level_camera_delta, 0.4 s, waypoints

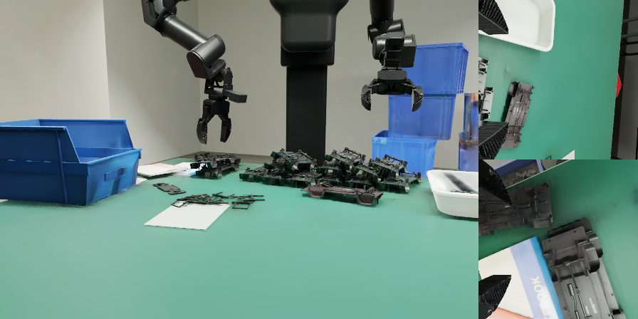R -95 180 1437, -10 99 8, -70 -1 -72, 88. L 410 50 1084, -26 58 -77, -95 -2 30, 105. Camera 268, 0 17 99, 100 1 0

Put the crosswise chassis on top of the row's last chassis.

R503503561502486500501
